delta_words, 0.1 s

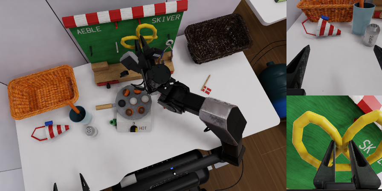R -11 535 353, -29 -12 95, 74 -65 14, 17. L -281 735 -129, -35 3 94, 94 4 35, 92. Camera 845, 0 96 27, 100 0 0

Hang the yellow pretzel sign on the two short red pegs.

R left 9 up 5 near 5 tipnear 1 tipleft 10 close 17
